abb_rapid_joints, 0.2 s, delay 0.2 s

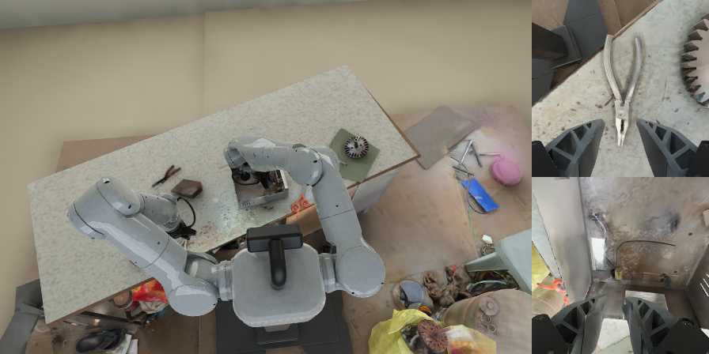R joints 18 -102 -49 -66 48 46 69, 434 -28 87, 0 -41 -91, 98 17 -8, 22. L joints 118 60 -69 -129 52 -19 0, 239 332 59, -1 0 -100, 28 96 0, 31. Camera -155 18 1235, 47 -1 -88, -8 -100 -2
T_ROB_R: MoveAbsJ [18.2,-102.1,-49.0,-65.8,48.2,45.9,68.8], vmax, fine, tool0;
T_ROB_R: g_MoveTo 21.5;
T_ROB_L: MoveAbsJ [117.9,60.0,-69.0,-128.9,51.8,-19.0,0.0], vmax, fine, tool0;
T_ROB_L: g_MoveTo 31.3;

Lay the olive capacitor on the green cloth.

T_ROB_R: MoveAbsJ [16.3,-102.5,-50.1,-64.9,48.7,45.8,67.2], vmax, fine, tool0;
T_ROB_R: g_MoveTo 20.2;
T_ROB_L: g_MoveTo 32.3;
